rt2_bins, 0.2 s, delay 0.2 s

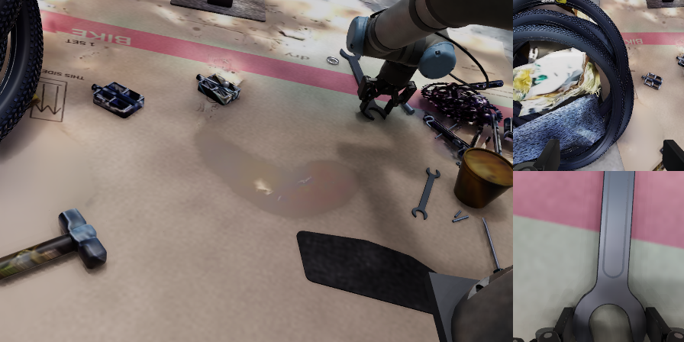R 866 -484 21, 16 4 -99, 18 -98 -1, 66. L 368 441 749, 48 -1 -88, -1 -100 0, 87. Camera -237 -61 708, 75 -11 -66, 3 -98 20

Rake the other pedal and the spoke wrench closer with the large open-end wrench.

0 125 128 129 128 128 138 180 128 128 128 128 128 128 0
